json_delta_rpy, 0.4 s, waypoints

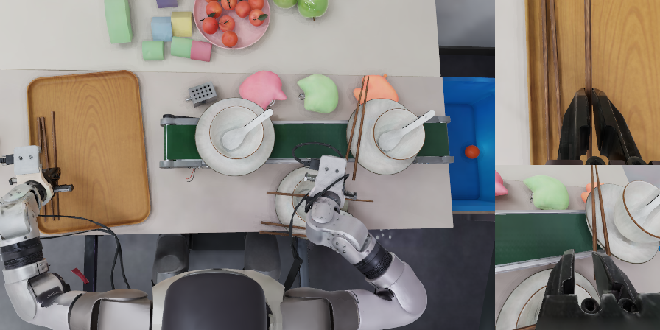R 256 -244 150, 70 -33 -63, -20 -94 27, 16. L 249 362 52, 48 1 -88, 10 -99 5, 5. Camera 162 1 934, 12 -8 -99, 0 -100 8

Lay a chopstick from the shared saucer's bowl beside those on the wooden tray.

{"right": {"position": {"x": -2.1, "y": -19.6, "z": -5.6}, "rotation": {"roll": -3.2, "pitch": 1.1, "yaw": -1.5}, "grip": 0.20}, "left": {"position": {"x": 0.3, "y": 14.1, "z": -7.0}, "rotation": {"roll": 2.1, "pitch": 0.0, "yaw": 1.4}, "grip": 0.00}}
